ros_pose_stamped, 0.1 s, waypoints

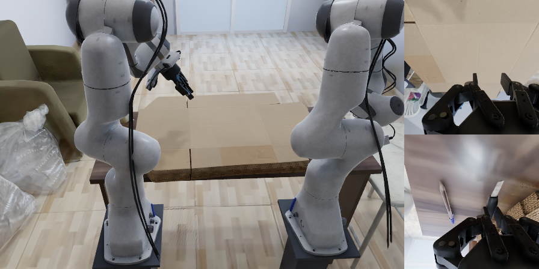R 388 -539 42, 54 19 -82, -33 94 0, 16. L 512 98 214, 1 -57 -82, 100 1 0, 45. Camera -691 105 895, 80 -4 -60, -5 -100 0
right_pose: {position: {x: 0.3877, y: -0.5390, z: 0.0418}, orientation: {x: -0.159, y: 0.941, z: 0.051, w: 0.294}}
right_gripper: {position: 0.0165}
left_pose: {position: {x: 0.5120, y: 0.0978, z: 0.2140}, orientation: {x: 0.673, y: 0.676, z: -0.210, w: 0.215}}
left_gripper: {position: 0.0453}

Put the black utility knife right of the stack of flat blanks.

right_pose: {position: {x: 0.3929, y: -0.5433, z: 0.0184}, orientation: {x: -0.164, y: 0.940, z: 0.051, w: 0.296}}
right_gripper: {position: 0.0008}
left_pose: {position: {x: 0.5126, y: 0.0977, z: 0.2140}, orientation: {x: 0.673, y: 0.676, z: -0.212, w: 0.214}}
left_gripper: {position: 0.0452}
